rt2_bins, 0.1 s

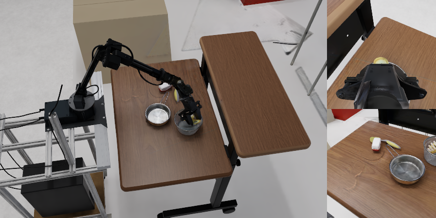R 414 -149 81, 31 -54 -78, -88 -48 -2, 29. Camera 166 -815 1091, 11 59 -80, 98 -19 0

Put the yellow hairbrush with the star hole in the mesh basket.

0 128 128 124 128 128 128 255
